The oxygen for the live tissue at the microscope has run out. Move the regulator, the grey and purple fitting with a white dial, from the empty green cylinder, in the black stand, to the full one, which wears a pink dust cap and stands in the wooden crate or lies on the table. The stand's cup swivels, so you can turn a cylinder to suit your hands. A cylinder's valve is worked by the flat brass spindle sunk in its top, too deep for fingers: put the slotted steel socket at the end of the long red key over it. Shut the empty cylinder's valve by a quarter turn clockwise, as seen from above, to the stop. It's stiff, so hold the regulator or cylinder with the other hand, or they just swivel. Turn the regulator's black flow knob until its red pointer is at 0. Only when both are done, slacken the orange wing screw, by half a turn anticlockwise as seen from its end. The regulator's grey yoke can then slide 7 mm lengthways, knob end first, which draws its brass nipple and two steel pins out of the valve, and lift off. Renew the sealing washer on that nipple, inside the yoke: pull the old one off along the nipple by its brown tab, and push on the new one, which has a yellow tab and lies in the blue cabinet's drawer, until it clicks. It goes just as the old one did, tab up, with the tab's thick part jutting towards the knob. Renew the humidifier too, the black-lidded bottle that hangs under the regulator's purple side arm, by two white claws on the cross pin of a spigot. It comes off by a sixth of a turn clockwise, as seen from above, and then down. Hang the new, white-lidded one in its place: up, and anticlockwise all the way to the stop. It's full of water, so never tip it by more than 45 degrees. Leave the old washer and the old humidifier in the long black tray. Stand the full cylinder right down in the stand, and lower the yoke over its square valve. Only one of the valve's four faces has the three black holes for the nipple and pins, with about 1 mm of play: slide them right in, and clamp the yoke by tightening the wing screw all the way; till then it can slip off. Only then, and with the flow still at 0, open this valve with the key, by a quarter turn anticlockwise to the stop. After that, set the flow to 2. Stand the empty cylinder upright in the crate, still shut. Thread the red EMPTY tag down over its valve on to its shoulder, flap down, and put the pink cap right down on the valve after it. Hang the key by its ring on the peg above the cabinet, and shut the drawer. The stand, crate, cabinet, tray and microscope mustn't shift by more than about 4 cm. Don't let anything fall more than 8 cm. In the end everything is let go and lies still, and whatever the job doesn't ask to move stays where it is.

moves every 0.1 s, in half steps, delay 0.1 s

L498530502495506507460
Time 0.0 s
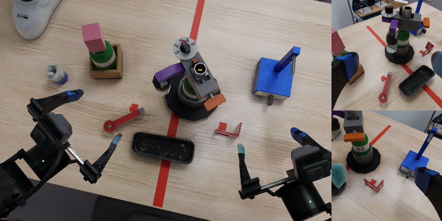C579 R543651272474544586595494532092e555620177 L470642282567534566571500429092e418614202

R502498502 L499558504488512514460
R502496502 L497596507482518524460
R500498502 L496618509479522528471
L494630509477524529484e489524581
L494628511477524529495e494524587
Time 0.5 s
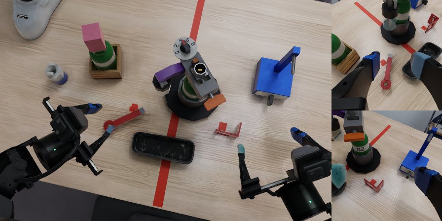C579 R543651272474544586595494532092e555620177 L470662284568552552560502420034e417619211

L492614510479522528500
L494596509482518524500
L497568507486512515500
L500548502489508508500e505506540
L502524500494504503500e497498527
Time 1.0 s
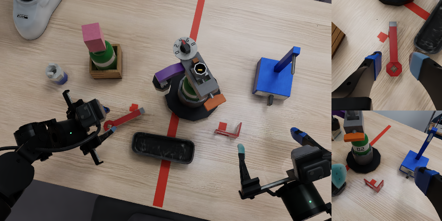C579 R543651272474544586595494532092e555620177 L469686286562572532545501411032e419625226

L498508500
hold
hold
hold
hold
L511514504
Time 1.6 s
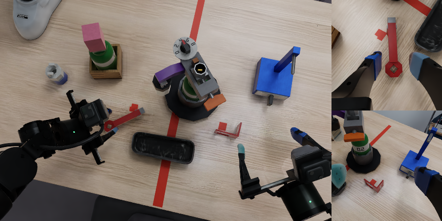C579 R543651272474543586595494532092e555620177 L469688286561573530544500410032e419625230

L524526508498500500500
L534534508
L534536510
L526530509e520510531
L522522508e512504530
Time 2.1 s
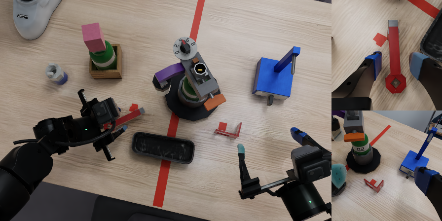C579 R543651272474543586595494532092e555620177 L474694288561574530544500410032e424629233

L511512504498502502469
L502504502498500502469
L504500499500500500483
L504500499500500498487
L502502498500500498487
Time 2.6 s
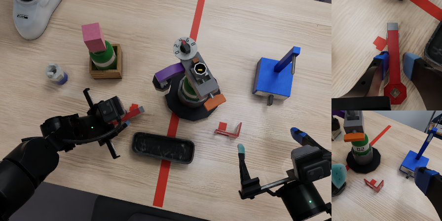C579 R543651272474543586595494532092e555620177 L475696289560574530544500410014e425629236

L504500497500500500487
L504500499
hold
hold
hold
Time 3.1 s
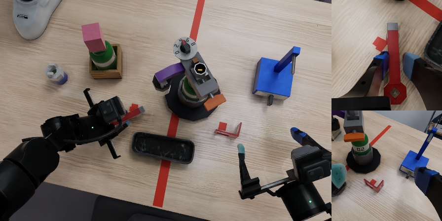C579 R543651272474543586595494532092e555620177 L476696289560574530544500410014e425629236

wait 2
L500488500
L500476500
L495478497502486498490
L483490497502470500490
L475498484500454500490
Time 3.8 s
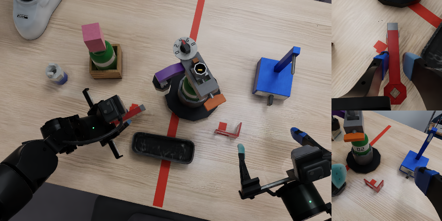C579 R543651272474543586595494532092e555620177 L476693289558574534550500414014e424628233

L470496481500444500490
L457494463500444498490
L443490454502446498490
L441498458502458500490
L455506468502470498490
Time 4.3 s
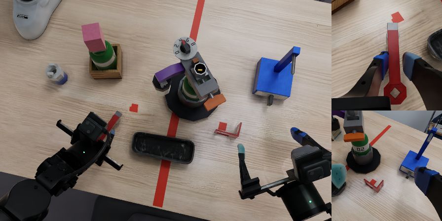C579 R543651272474543586595494532092e555620177 L464693281536574557584501446014e422626218

L477512486502484498490
L491518496
L498512500500500500523
L501502504502500500523
L503498504502502500518
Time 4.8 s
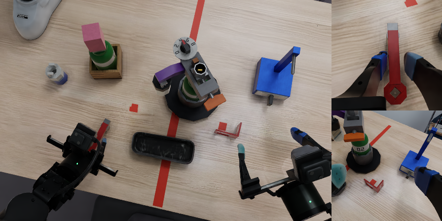C579 R543651272474543586595494532092e555620177 L459696278530574560589501455026e423626214

L502498502
hold
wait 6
L494482487496500501500
L487464476492500503500
L492472489472498515500
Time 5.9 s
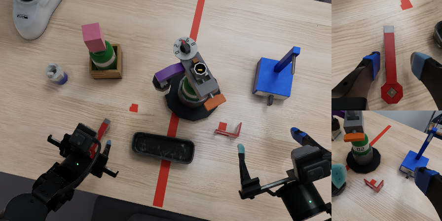C579 R543651272474543586595494532092e555620177 L459694277531574559589500454036e422625214

L502486512456498524500
L513484536454500525500
L513486536454500525500
L514488532452500525500
L518490531451500523500
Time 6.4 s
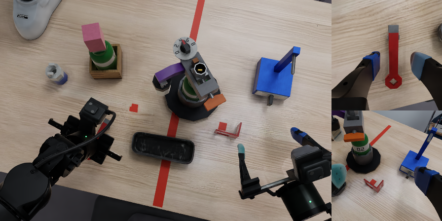C579 R543651272474543586595494532092e555620177 L459691279511597523589501454036e423627225

L514494530450500526500
L513494528450500526500
L513494524455498522500
L510496521461498519500
L506498511470498514500
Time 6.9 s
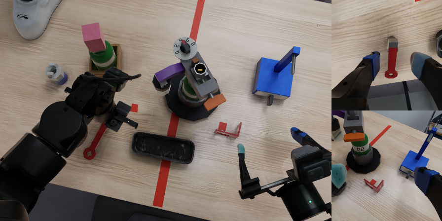C579 R543651272474543586595494532092e555620177 L462689285489598481589501455036e436632247

L503500508479500510500e512474555
L496500503489500508500
L492500501497498507500
L494500499
L496500499
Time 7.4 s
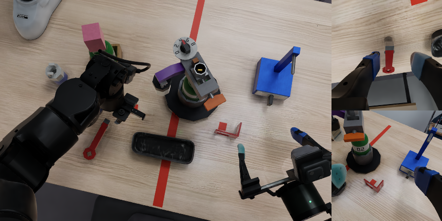C579 R543651272474543586595494532092e555620177 L464689287485594470589499454036e440629256

L496500499
L496500499
L496500499
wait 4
L494520491502500498500
L489542482
L485548476
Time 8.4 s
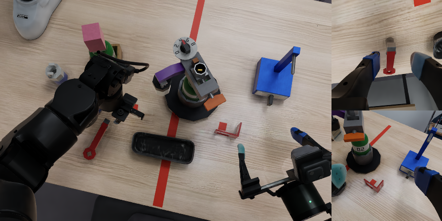C579 R543651272474543586595494532092e555620177 L463691286485594470589500455036e440629256

L492540481
L500522490500500498465e498498502
L507510493500502498465e497496505
L502502502502502500479
L501500504502500500484
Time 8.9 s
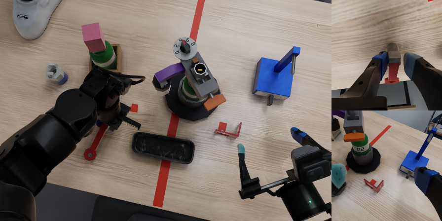C579 R543651272474543586595494532092e555620177 L461698282485594469589500455017e439630254

L503500504502500498484
L503500504502500498484
hold
hold
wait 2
R477490518499496494460 L502472502500498498490
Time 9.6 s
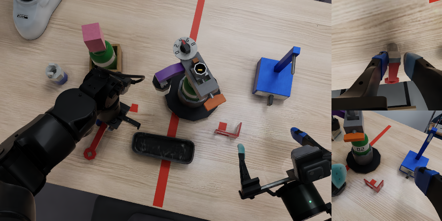C579 R543651272474543586595494532092e555621178 L461698283485594469589500455017e439629254

R452478539498492488460 L502444502500496498490
R411464555500482480460 L507452503500474488490
R387460561503476471473 L511472502498454478490
R369462553504470467485 L506488501496444476490e470490489
R366466545504470465495 L507492503498444476490e469490485
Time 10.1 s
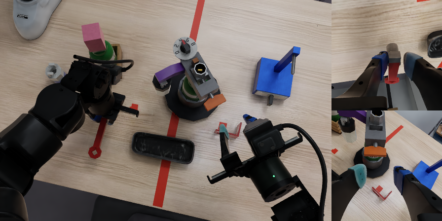C579 R525649280472555579587479545035e554628188 L463690284503595468597489477017e434628252

R360472534504468465500 L505492503498446478490
R355474531504466465500 L510490500495444474490
R360496522502466465500 L509490502495444474490
R363516517500468465500 L509490504498444476490
R392558498499474472500 L509492502498444476490
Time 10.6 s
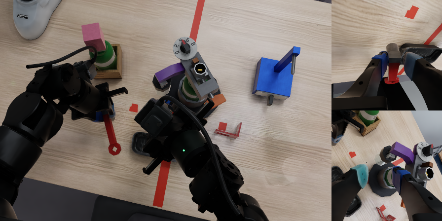C579 R495648285473565571563457565033e543640209 L465688286535591476593470521017e429628247

R416588485500478478500e484500535 L511490502497446474490
R453608474497486482500e505498517 L513490502497446472490
R475606474497490484500 L516490501497444470490e543534437
R490580481498494488500 L514492499495452474490e554534441
R492558481496494491500 L516490499495456474490
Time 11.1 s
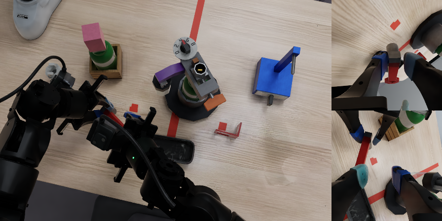C579 R476670281474571566542447574033e537641217 L467685289561579504560451564017e432633234

R496526491 L512492500499470482490
R497510496 L508496499498480488490
L508496497499490492490e528510487
L508496497e523508494
L511496494
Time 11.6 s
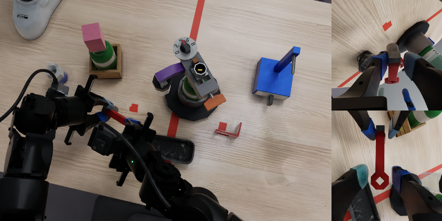C579 R476675280476573564539447575033e537641217 L468684290566574516541447575017e439637228

L507498495
L507498495
L507498495
L506498497
L504498499
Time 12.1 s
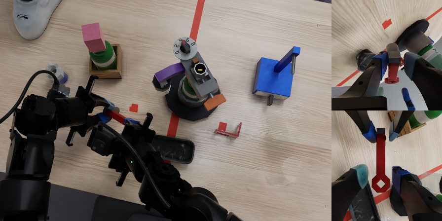C579 R476675280476573564539447575033e537641217 L468684289567573516540447575017e440637227

hold
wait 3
R489514516499498504500
R477528531499494506500
R483530538
R488522535
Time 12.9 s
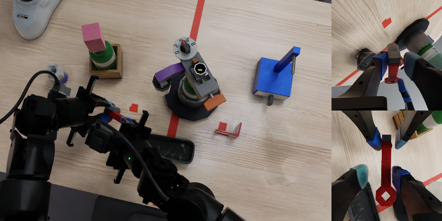C579 R473679282472573563538448577033e535641219 L469684289567572516540447575017e440637227

R494510523500500500468
R500500512500500500468e501498516
R501498504498500500482
R500500500498500500487
R500500500500500500487
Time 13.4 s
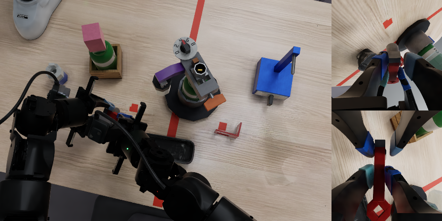C579 R472681286472572563538448577014e534640223 L468684289567573516540447575017e440637227

R500500500500500500487
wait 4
L500500500500500500524
L500500500500500500524
L498502498500500502519
L495506497
L496504499
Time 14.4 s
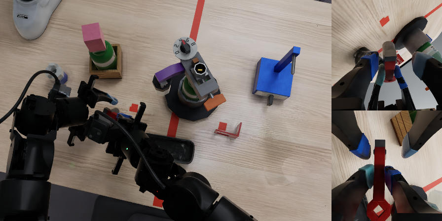C579 R471681286472573563538448577014e534640223 L469683289568571516539446575040e440637227

L498504498
hold
L483486495
L470472493
L464468494
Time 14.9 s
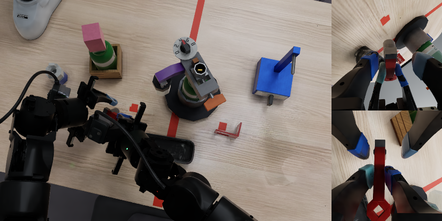C579 R471681286472573563538448577014e534640223 L468682288568572516539446574040e440637226

L469472496e499500494
L481484495e510502498
L494492501
hold
hold
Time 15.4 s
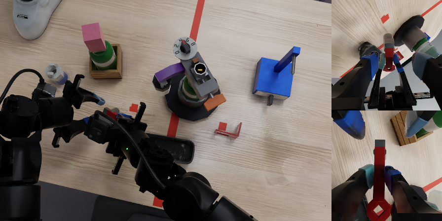C579 R471681286472573563538448577014e534640223 L463678288567572516540446574040e439636225

hold
R525488493501508508490 L517492503509504506517
R548478487501514514490 L536486506519508515517
R583464477502524522490 L563476509533514524509
R603458465502528524490 L575468511542516531500
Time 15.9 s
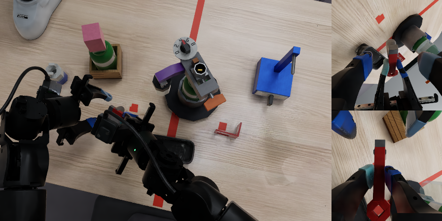C579 R477677285471569566546450573014e539640219 L467676289562576521547443567056e441637223

R615454461503532526490 L575466509546520530500
R616458458501530526490 L564472506546520530500
R616456456501530526490 L545480504545518532500e517498472
R616456456500530524490 L537484501544518530500
R614454457500530524490 L527488501544518530500
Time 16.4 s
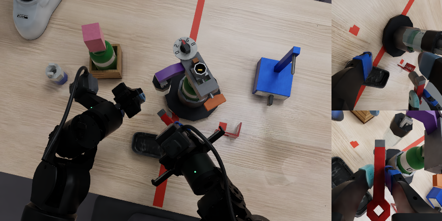C579 R503664278474559576576463554014e557632201 L481670292542579545573441534056e446637217

R614454457502528524490 L524492500545520532500
R612454455502528524490 L524492500545520532500
R609458453500528522490 L524494500543520533500
R605458452498526523490 L520496498543520533500e478494500
R601460453498524523490 L520498498543520533500e476496504
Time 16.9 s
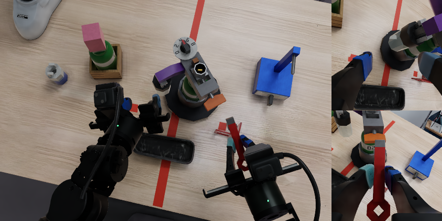C579 R532650271484549586595484527014e572611187 L486666293530565570591458500056e445636212

R583470456495518519490e520394476 L518498499541518535500
R576472458495518519490e485424450 L520498498541518535500
R560478462495516519490 L516500499536516530500
R551486468495516515490 L512500500531514525500
R527498479495510507490e464498458 L508500501522510518500
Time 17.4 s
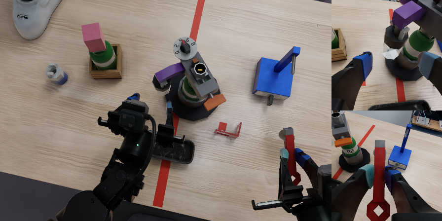C579 R551642265489546588599498513014e575593181 L491664294526544586597490476056e442635213

R508502490e467516465 L506502499515506514500
R506500497 L502500502510504508500
R502496502
hold
hold
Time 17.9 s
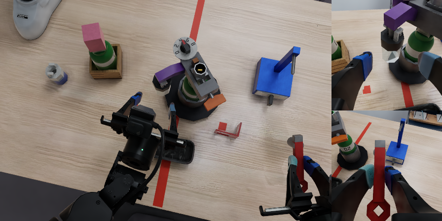C579 R553642262491547588600500510014e570593175 L492664294526538589596499472056e442636214

hold
hold
hold
hold
L505510515
L510518531
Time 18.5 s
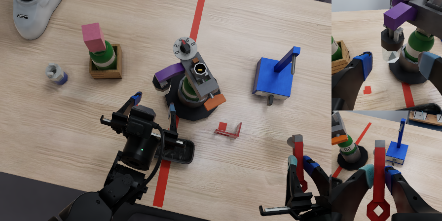C579 R553642262491547588600500510014e570593175 L492664294526537589596501472056e442636215

L514520540
L514518542
L511514537
L509512527
L506506513497500496460
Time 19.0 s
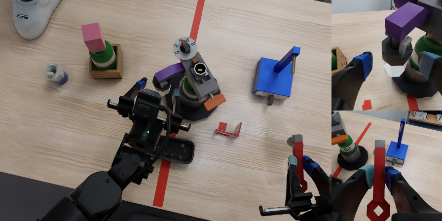C579 R553642262491547588600500510014e570593175 L494668303526537589596502471056e446638222

L505502505497500496460
L502500502500500498460
L500500502500500498465
L500500502498498498465
L500500502498498498465
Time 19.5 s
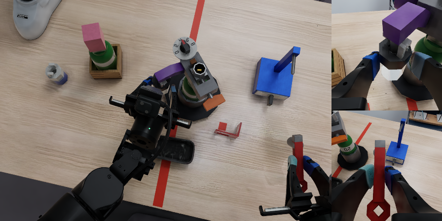C579 R553642262491547588600500510014e570593175 L495669304527537589596501470036e447638223

hold
hold
hold
hold
R484500521495486497490 L499500508500514500490
R469498540491472496490 L501500516500528500490
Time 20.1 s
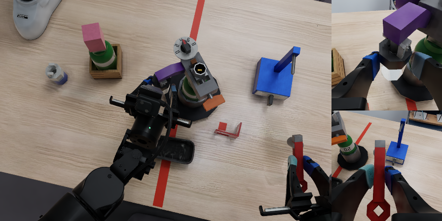C579 R553642263491548587599500510014e571593177 L496669304528537588595500470036e446638224

R446490571488452492490e558518583 L501500526502542502490
R435488587486440488490e581486644 L503500530502550502490
R433480602489436486490 L505500530501550504490
R434480606489432482490 L507500527501546504490
R425492603482428479490e495360773 L508500521502534502490
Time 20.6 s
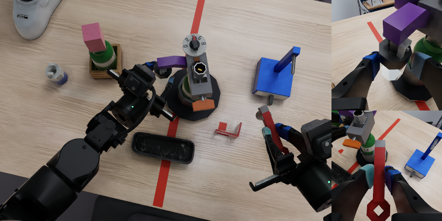C579 R542641276465557574591502542014e583590199 L497669311559538571577500437036e439636234

R410498608478422480490 L505500513502522500490
R406500597479428486490 L501502506500510500490
R409498582484438489490e440446680
R426498552491458494490e451468621
R455502522497478496490
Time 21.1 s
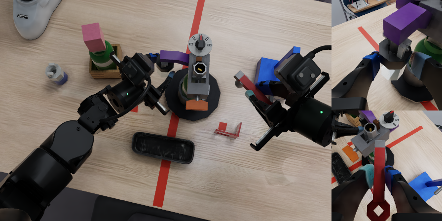C579 R532640292448568551570500572014e582574232 L498669313568538563568500427036e437635240

R482504503498492500490
R496502503
hold
hold
hold
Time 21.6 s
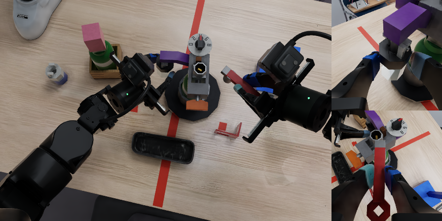C579 R529640294446570547565500576014e579573238 L498669313568538563568500427036e437634240

hold
hold
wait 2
R485502509499496496490
R470504516497492494490
R457506522497488492490
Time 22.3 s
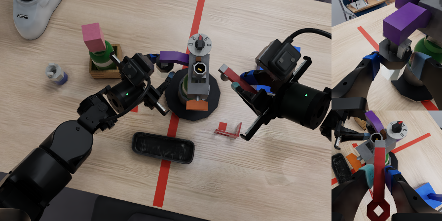C579 R527640295445570546564500577014e577573240 L498669313568538563568500427036e437634240

R451508523496486491490
R455510521496486491490
R461508517496488491490
R479506508497494494490
R492504501e499506504
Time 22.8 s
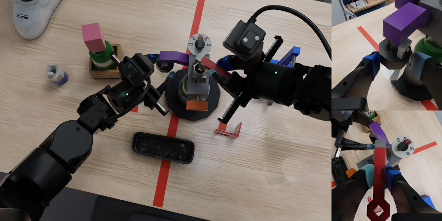C579 R518641301446574539557498582014e571572249 L498669313568538563568500427036e437634240

R502504498
R504502499
R504502499
R504502499
R504502499
hold
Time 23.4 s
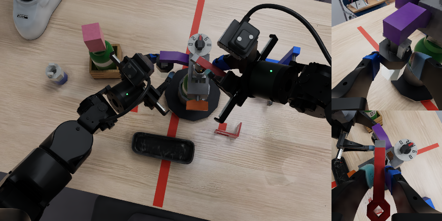C579 R517641301445574538556499583014e570573250 L498669313568538563568500427036e437634240

hold
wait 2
R502508500
R502516500498500500490
R502512502
R500506500
